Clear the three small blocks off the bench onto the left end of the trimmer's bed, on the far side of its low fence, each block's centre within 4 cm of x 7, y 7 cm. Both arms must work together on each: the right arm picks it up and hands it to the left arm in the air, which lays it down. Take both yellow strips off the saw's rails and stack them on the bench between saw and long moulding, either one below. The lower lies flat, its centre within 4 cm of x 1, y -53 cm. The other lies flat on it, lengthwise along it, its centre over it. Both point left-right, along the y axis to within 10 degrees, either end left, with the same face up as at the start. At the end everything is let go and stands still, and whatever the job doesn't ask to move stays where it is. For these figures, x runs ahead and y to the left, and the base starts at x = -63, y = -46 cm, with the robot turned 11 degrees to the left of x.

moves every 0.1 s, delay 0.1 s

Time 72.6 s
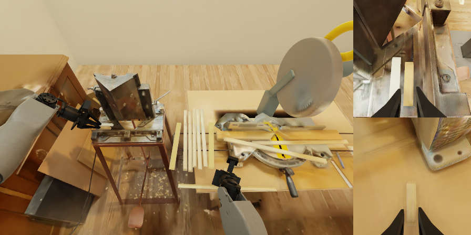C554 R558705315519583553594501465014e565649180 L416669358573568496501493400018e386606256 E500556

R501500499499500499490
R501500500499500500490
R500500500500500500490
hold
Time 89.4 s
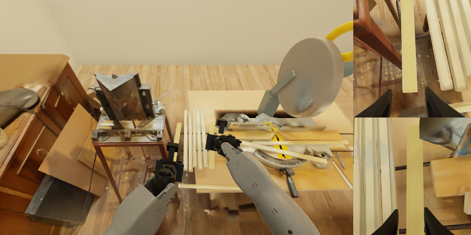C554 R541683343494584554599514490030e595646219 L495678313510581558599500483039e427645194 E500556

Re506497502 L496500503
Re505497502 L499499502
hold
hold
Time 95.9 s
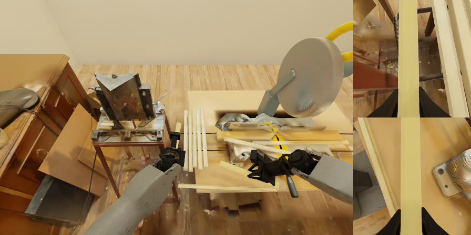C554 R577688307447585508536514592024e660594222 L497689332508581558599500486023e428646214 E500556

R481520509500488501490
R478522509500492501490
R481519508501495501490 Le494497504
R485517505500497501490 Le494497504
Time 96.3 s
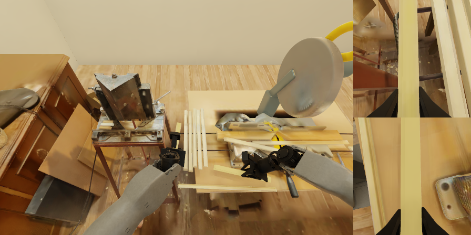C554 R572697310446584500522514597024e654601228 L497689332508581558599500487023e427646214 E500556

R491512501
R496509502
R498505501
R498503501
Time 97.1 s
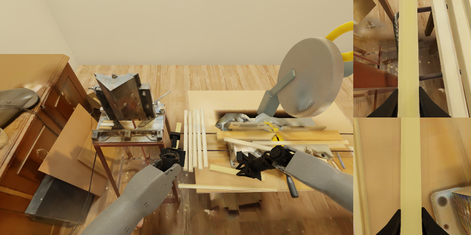C554 R569701313446584500520513597024e650606230 L497689332508581558599500486023e426645215 E500556

R498501496499499500514
R498500499
hold
hold
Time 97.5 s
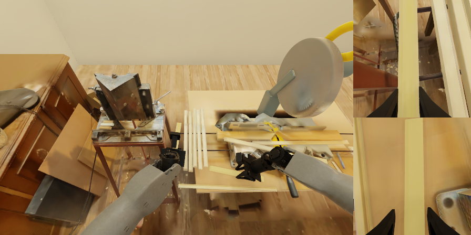C554 R569702311446584499520514597038e650607230 L497689332508581558599500486023e426645215 E500556

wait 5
R500497500 L500497500
R500495500 L500494499
R500489500 L501489494500501500490
R501483501 L504484489501502500490
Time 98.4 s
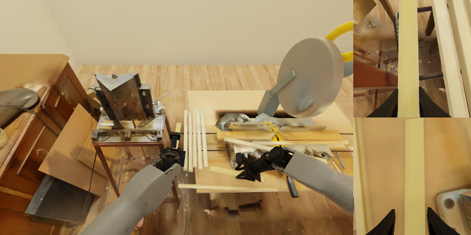C554 R568702311446584499520514597038e650606230 L497688331508581558599500486023e426645215 E500556

R506473501501501500510 L508481481501506499490
R513467500501501500510 L512485472500509499490
R524462498501500500513 L515489468500513500490
R531461496501500500509 L518492467500516500490
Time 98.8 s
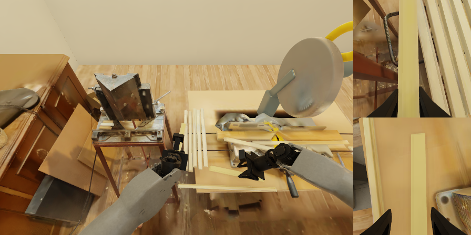C554 R570692311445583499519514597048e654601228 L501681324514581558597500477023e421643213 E500556

R541464494503501501512 L516493473500518501490
R547468492505501502509 L513493479501518501490e463480522
R554477488506501502512 L512491484502518501490e463476531
R557482488507501503509 L511488488502518501490
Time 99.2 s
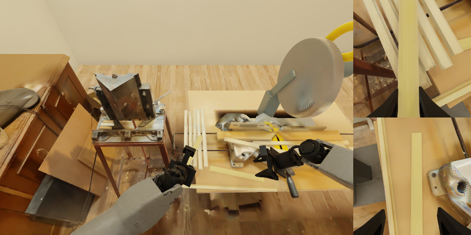C554 R584677309441581504519509598063e663586222 L510681310529582550588498452023e411638215 E500556

R552486489506501503505 L511488490502518501490
R547487491506502502500 L515491486502518501490e476476534
R533489495505502501500 L520492485501519500490e481476540
R523492495502501501500 L521491491502520500490e485476543
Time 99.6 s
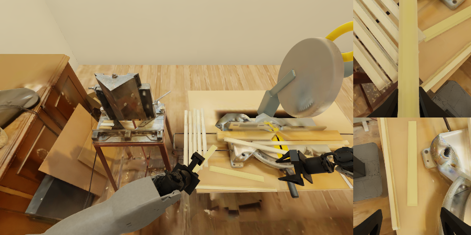C554 R603672305438577512520501598068e670571214 L517679302541582541572498431023e401631226 E500556

R510495498 L524490500503521500490e494478547
R503498500 L528491506503521500490e502480551
L534494509502522500490e510481555
L539496511502523500490e518481559
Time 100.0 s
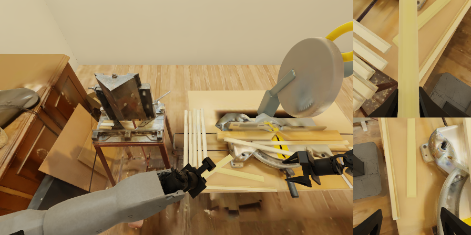C554 R606671304437577513520500598068e671567213 L525678299550581529553498415023e399624241 E500556

L544495513503524500490e524480563
L546496514503525500490e529477565
L548496515502526500490e534475566
L550496515502527500490e539473566
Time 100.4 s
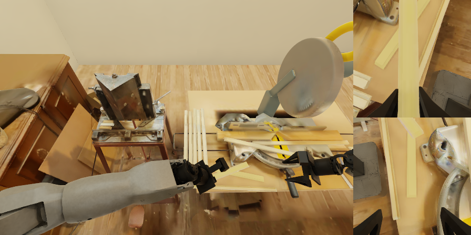C554 R606671304437577513520500598068e671567213 L537679299556581517532498405023e405619257 E500556

L550497516503527500490e543474563
L550498515503527500490e547475557
L543505515503524500490e545481546
L536510514503520500490e541489532
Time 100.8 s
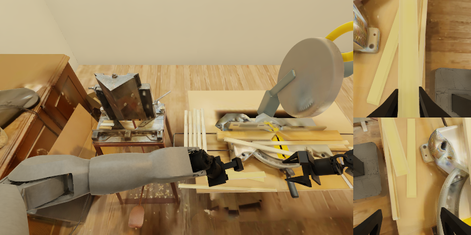C554 R606671304437577513520500598068e671567213 L551681301559581499502497400023e416614274 E500556

L522518513502513500490
L512526508500509499490
L502529508500506501490e515512494
L502523512501503501490e513516490
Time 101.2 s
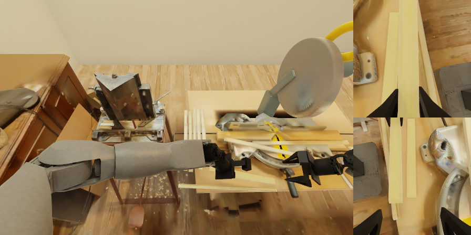C554 R606671304437577513520500598068e671567213 L559688306558581489482499402023e428612282 E500556

L505513507
L504510500
L504501500
L504499499e503504496
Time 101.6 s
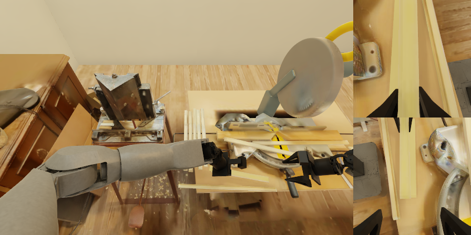C554 R606671304437576513520500598068e671567213 L559694310558581489482500402023e431615280 E500556

Le502504496
hold
L500501498
hold
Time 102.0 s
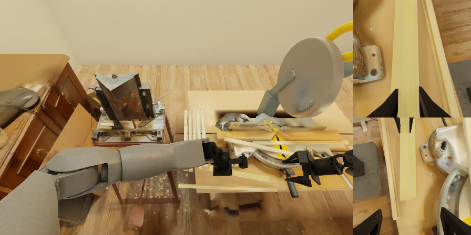C554 R606671304437576513520500598068e671567213 L560693310558581489481500402023e431616279 E500556

hold
hold
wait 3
L500500502500501500490
L500502504
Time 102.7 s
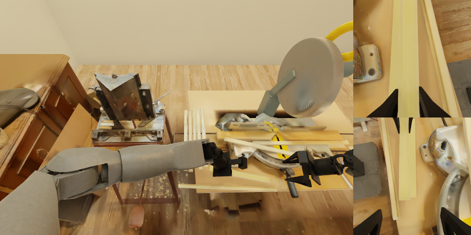C554 R606671304437576513520500598068e671567213 L559694310558581488481500402023e432616279 E500556

L501504509
L501506511500502500490e508505497
L501507510e508506495
L501507507
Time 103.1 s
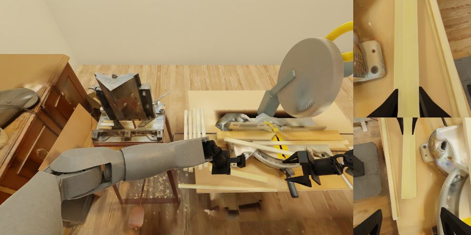C554 R606671304437576513520500598068e671567213 L559696313557581487478500402023e434617279 E500556

L500508500
L500507499
L501504501
L501502500
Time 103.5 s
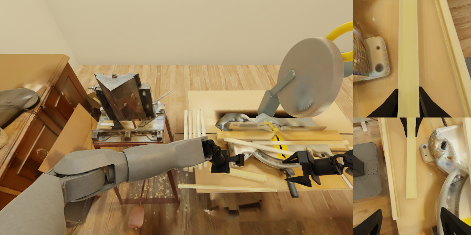C554 R606671304437576513520500598068e671567213 L559699314557581487479499402023e435619278 E500556

Le501504495
Le501504495
hold
hold
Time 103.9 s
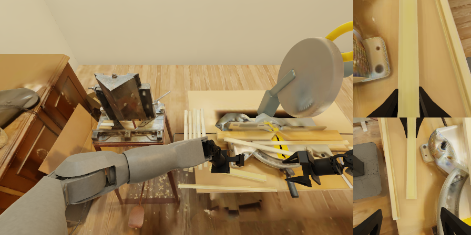C554 R606671304437576513520500598068e671567213 L559700314558581487478500402023e436620277 E500556

hold
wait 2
L500499501500500500516
L500499501500500500516
L500499501500500500514
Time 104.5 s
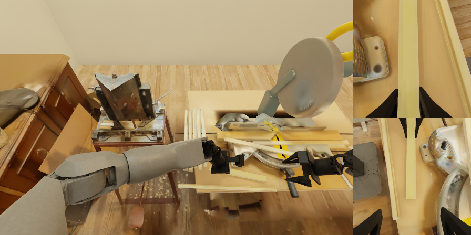C554 R606671304437576513520500598068e671567213 L559700314557581487478500402030e436620277 E500556

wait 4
L500497500
L500495500
L500489499
L500484499
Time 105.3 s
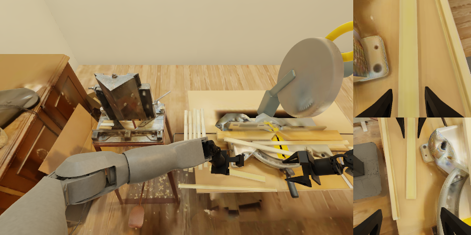C554 R606671304437576513520500598068e671567213 L559700314557581487478499402038e435620277 E500556

L499471498500500499510
L494464499501500500510
L487458495501500499516
L483454492500500499512e471490496
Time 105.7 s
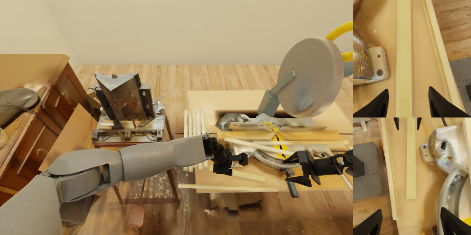C554 R606671304437576513520500598068e671567213 L559689312557581486478499402049e431617278 E500556

L475456485499500498518e463491490
L469462481500500497513
L465473477499500497507
L465479479499499497500
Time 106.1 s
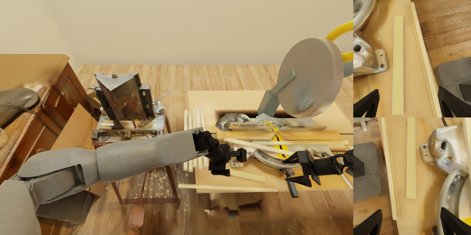C554 R606671304437576513520500598068e671567213 L552672308560579487478501403068e420614276 E500556

L475485485
L483489489499500498500
L493494494
L499496496
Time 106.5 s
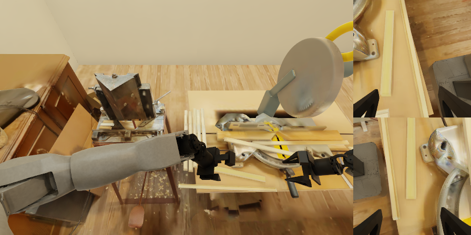C554 R606671304437576513520500598068e671567213 L541667302562577486479500402069e407611270 E500556

L501498497
L501498498
L501498499
hold
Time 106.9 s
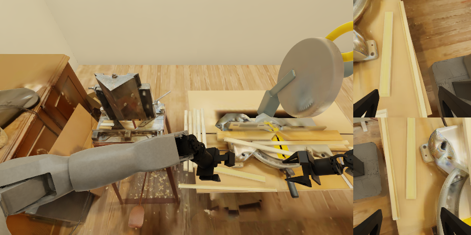C554 R606671304437576513520500598068e671567213 L541667302563577486478500402069e406611270 E500556

hold
hold
hold
hold
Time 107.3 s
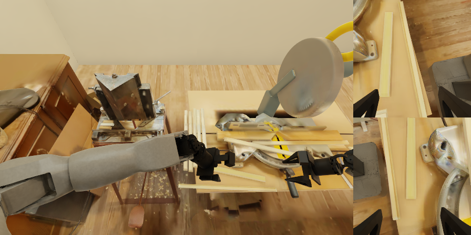C554 R606671304437576513520500598068e671567213 L541667302563577486478500402069e406611270 E500556

hold
hold
hold
hold
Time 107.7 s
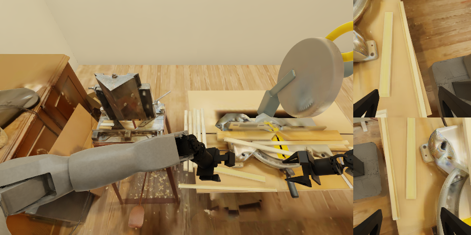C554 R606671304437576513520500598068e671567213 L541667302563577486478500402069e406611270 E500556

hold
hold
hold
hold
